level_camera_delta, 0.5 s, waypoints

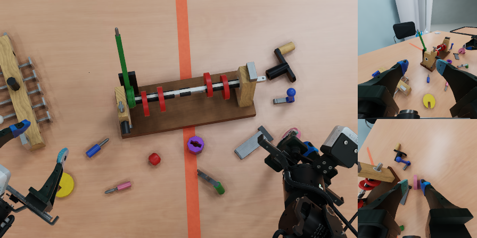R 187 869 233, 11 64 76, 77 44 -47, 24. L -188 765 205, 56 10 82, 82 7 -57, 59. Camera 918, 0 95 30, 100 0 0

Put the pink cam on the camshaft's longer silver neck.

R497510505500500501501 L500500500500500500501
